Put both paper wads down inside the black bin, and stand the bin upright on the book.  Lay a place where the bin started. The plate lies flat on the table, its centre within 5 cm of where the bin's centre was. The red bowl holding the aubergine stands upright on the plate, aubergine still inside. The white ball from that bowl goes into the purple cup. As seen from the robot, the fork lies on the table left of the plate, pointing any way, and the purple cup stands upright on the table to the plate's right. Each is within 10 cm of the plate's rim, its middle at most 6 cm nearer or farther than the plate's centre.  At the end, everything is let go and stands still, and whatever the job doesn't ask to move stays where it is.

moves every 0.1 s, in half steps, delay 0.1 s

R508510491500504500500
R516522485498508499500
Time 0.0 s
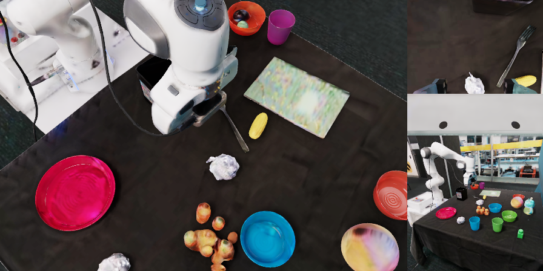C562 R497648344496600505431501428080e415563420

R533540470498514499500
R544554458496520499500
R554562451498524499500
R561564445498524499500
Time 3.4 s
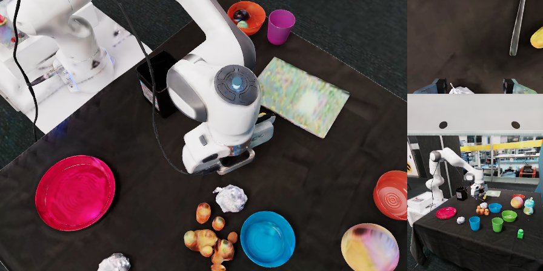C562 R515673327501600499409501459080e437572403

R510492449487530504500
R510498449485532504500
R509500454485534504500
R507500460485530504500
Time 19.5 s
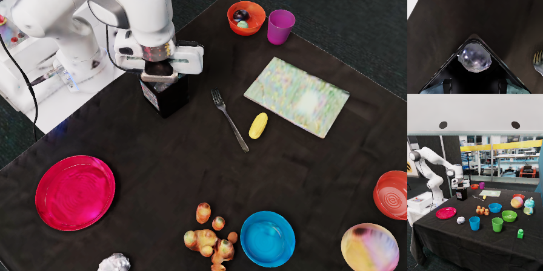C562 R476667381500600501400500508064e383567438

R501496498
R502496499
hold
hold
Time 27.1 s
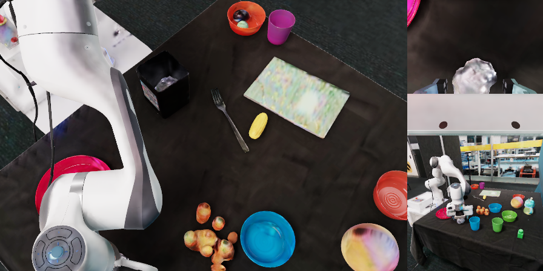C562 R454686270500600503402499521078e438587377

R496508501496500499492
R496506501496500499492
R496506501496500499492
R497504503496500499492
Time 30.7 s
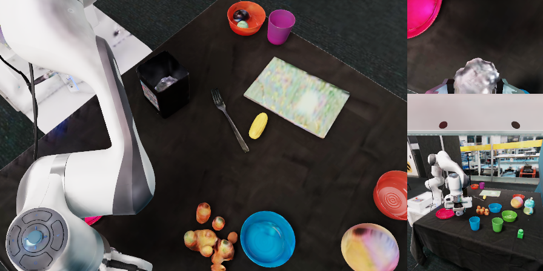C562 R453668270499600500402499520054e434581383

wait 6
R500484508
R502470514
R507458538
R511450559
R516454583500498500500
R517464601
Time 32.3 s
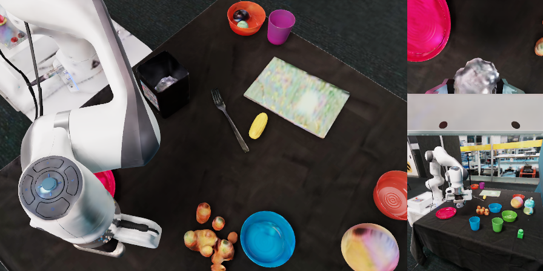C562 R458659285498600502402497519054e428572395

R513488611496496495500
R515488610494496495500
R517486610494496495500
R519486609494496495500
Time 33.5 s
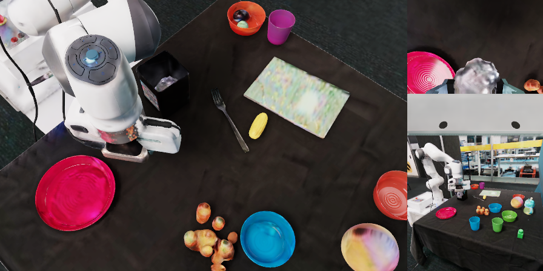C562 R465653327498600503401498515054e404563421

R517486608495496497500
R515486608495496497500
R513484609495496497500
R512484607495496497500
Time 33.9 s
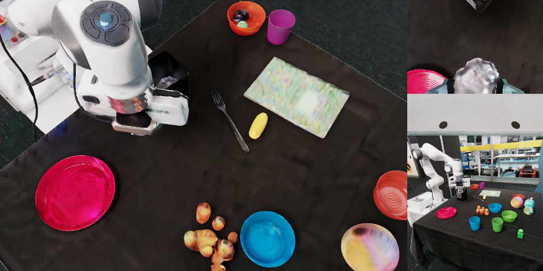C562 R469651340499600502401499514054e397563428

R512484607496496499500
R512486605
R512486605498496499500
R512486605
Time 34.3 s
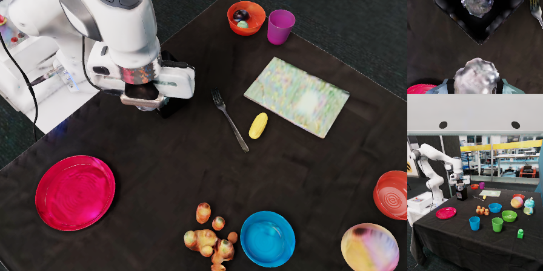C562 R472649354499600502401499512054e390564435

R512488605
R512490600499498496500
R509494581
R508500571
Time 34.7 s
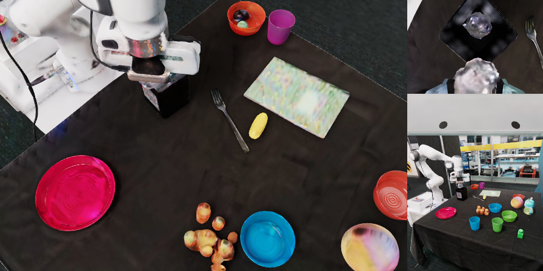C562 R474647367498600501401498510054e384567440

R507504560500498494500
R508508556
R509508552
R507506546
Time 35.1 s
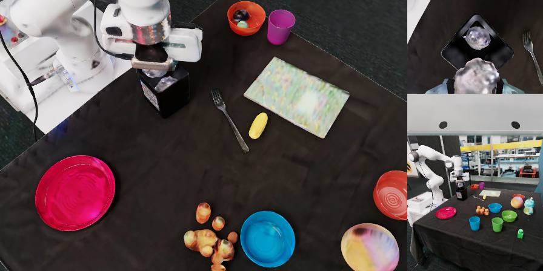C562 R475647374498600500400498509054e380568442

R506504536
R505508530
R504512528
R506518527
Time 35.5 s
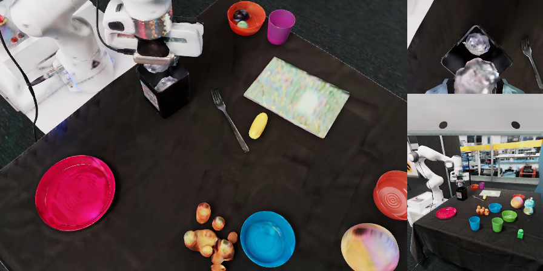C562 R475647377498600500400498509054e378569443

R506520527501498496500
R507518525
R508512521
R509508516500500494500
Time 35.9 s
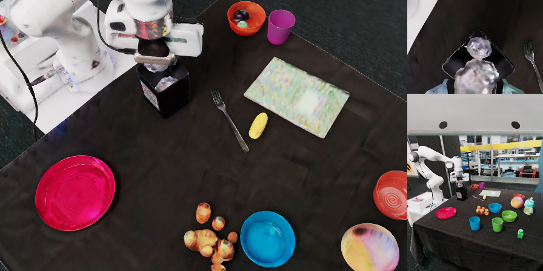C562 R475649379497600501400497508054e378569443

R510506514498500492500
R510504512498500492500
R510504512498500492500
R507504510
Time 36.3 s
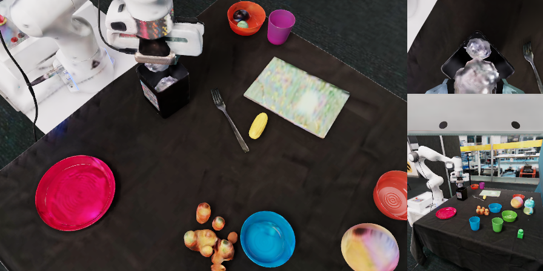C562 R475649380498600501400498508054e378569443

R504504507
hold
hold
hold
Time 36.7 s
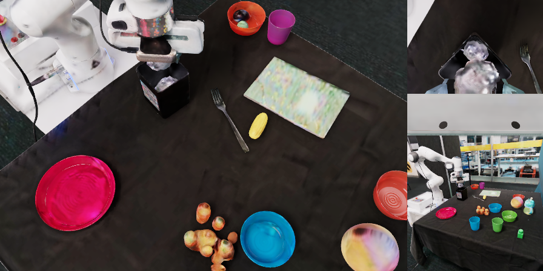C562 R476650381500600500400500508054e377570444

hold
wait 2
R501512496501506502500
R500524494501510502500
R500538492501510502500
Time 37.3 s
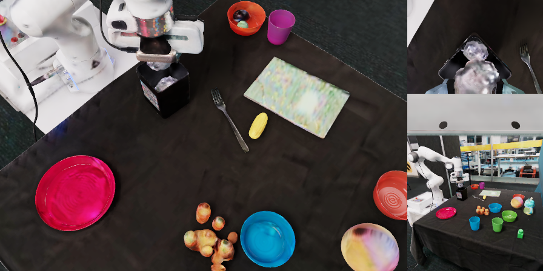C562 R476650381501600500400501509054e377570444

R502550491502508501500
R502556491
R502558491
R502544491
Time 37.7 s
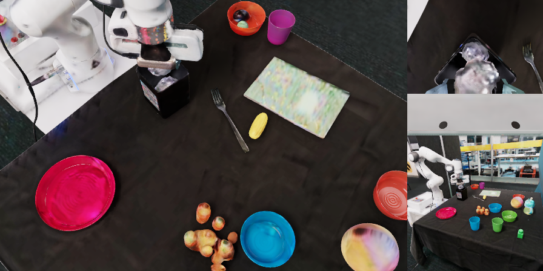C562 R476656381501600500401501513054e379569444

R502540493
R502534493
R502532493
R500530494
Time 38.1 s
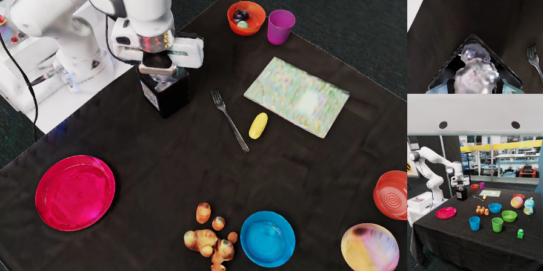C562 R476662381501600500401501513054e381568442

R500528494
R500526492
R500526492
R502526491
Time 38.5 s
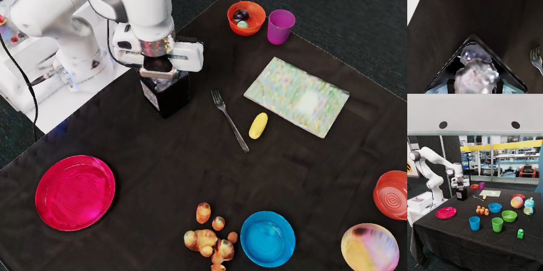C562 R476665381501600500401501513054e383567441

R502522493
R502516493
R500510494
R500508494
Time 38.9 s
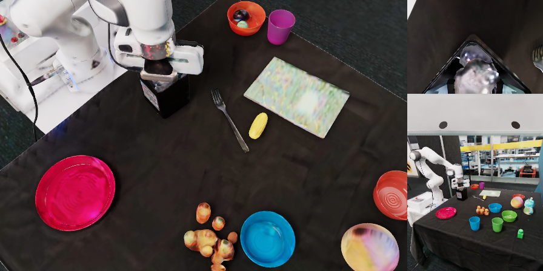C562 R476667381501600500401501513054e384567441

R500506494
R500506494
R501504496
R503502495501498502514
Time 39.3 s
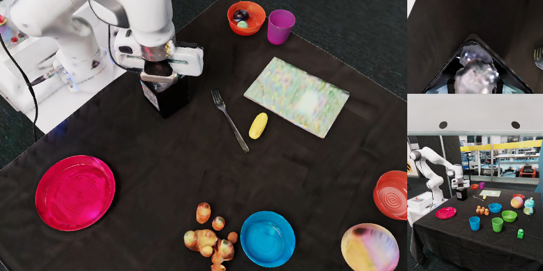C562 R476668381501600501401500514054e385566440

R503498497500498500509
R503496497
R503496497
R501496498
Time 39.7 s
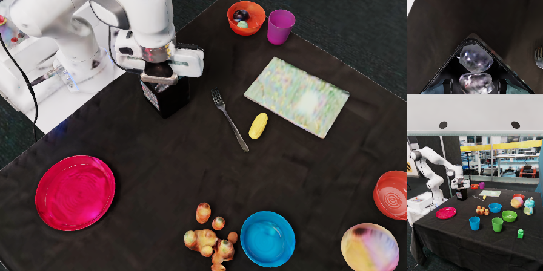C562 R476668380500600501401500514063e386566440

hold
hold
hold
hold
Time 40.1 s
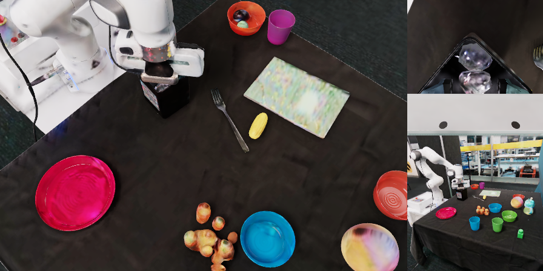C562 R476668380501600501401501513063e386566440

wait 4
R499488502
R499474502
R499460502
R497448503
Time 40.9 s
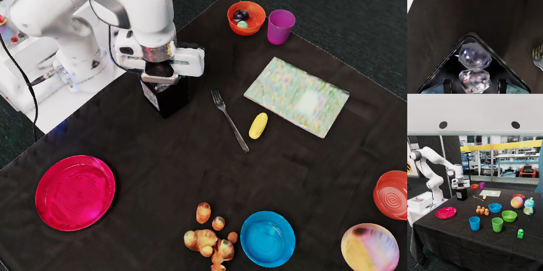C562 R476667380501600501401500513063e385566440

R495432504
R491422505
R483402499
R473386493
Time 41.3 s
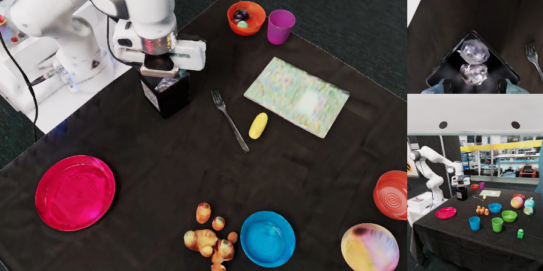C562 R477659379500600501401500513063e383567442

R471406492500488500495
R471432492499474498495
R471462492499462498492
R470480490500456500492
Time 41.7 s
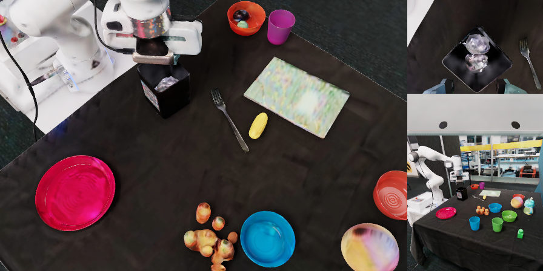C562 R475646377501600501400501506058e378570445

R467490487500452500492
R467494487500450500492
R469500488498448501492
R472504489498448501492
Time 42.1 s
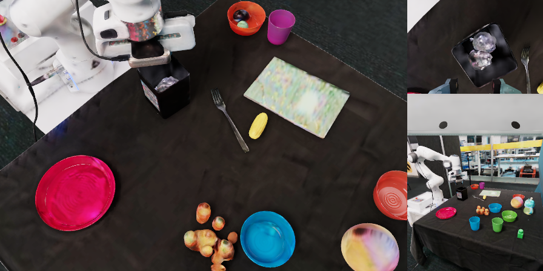C562 R471645374502600502402502482046e376570444

R475514493498448501492
R476522497498448499492
R479530500498452499492
R484534503498460499494
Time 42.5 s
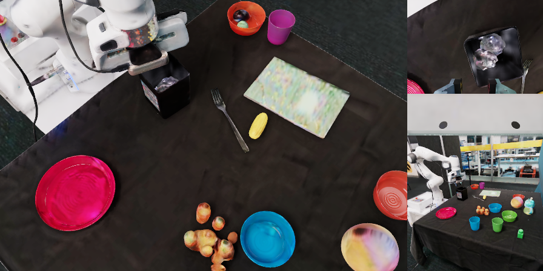C562 R469646372501600503409502458035e374571442

R490532503497466497500
R493528504495472497500
R495526504494476495500
R497526503494478495500
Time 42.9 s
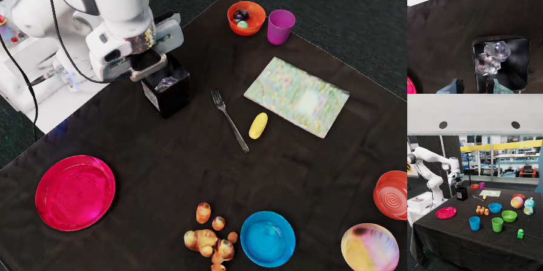C562 R467650372501600504417503444031e373571440

R497526503495480497500
R497522503495484497500
R499516502495488497500
R500512500495492497500
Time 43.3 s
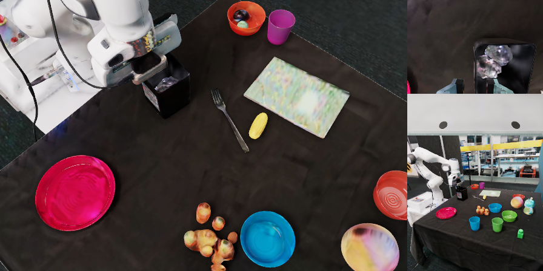C562 R467653372501600504422504437031e373571439

R500510500495496497500
R498508501
R499508502
R499506504
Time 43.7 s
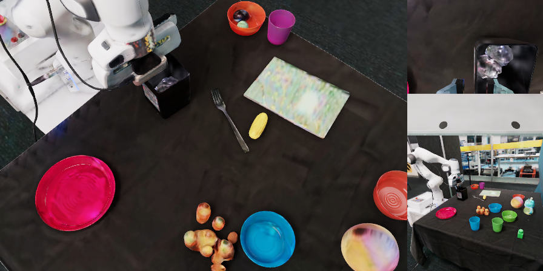C562 R467653372502600504424503436031e372571438

R499504504
R499500504
R499496502
R499496502
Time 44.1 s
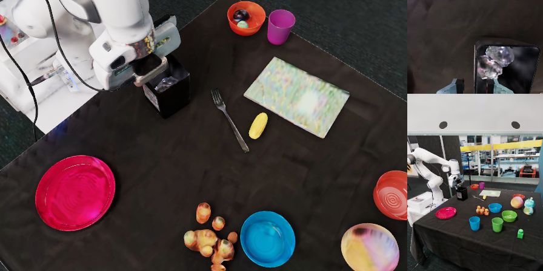C562 R467654372502600503425503434031e371571438

hold
hold
hold
hold
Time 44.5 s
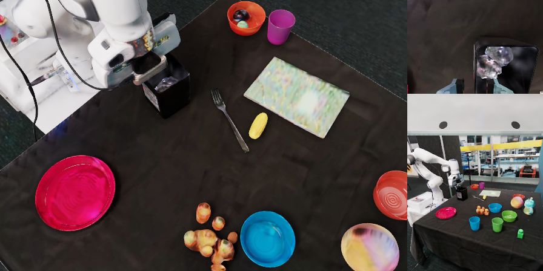C562 R467654372503600502424504435031e370572438

hold
R500514500501502502500
R501528502501504502500
R502542501
R504552499501504502500
R503552497
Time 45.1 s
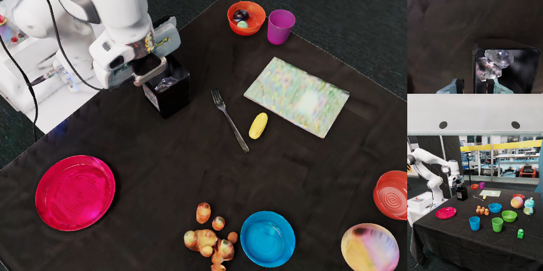C562 R467657374503600502423504436031e371572438

R502548493
R502540491
R502532491
R502522491501502502495
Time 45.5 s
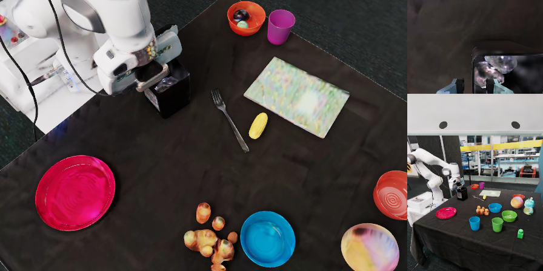C562 R467663374503600502422504437031e373570437

R502514491501502502495
R501510489501502502492
R501508489501502502492
R502506491501502502492
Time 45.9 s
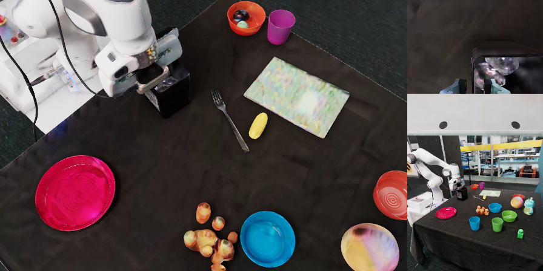C562 R467665374503600503422504437022e374570436

R502506491501500502492
R500502492501500502492
R500500494500500500494
R500496494500500500495
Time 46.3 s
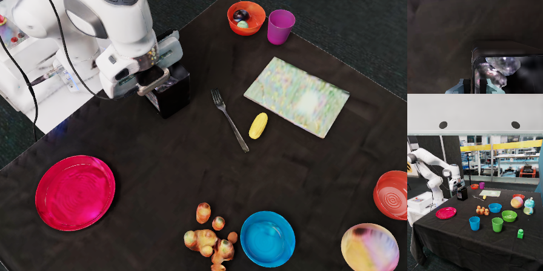C562 R467666374502600503422503438011e375569435

R501496496500500500495
R501496498500498500495
hold
hold
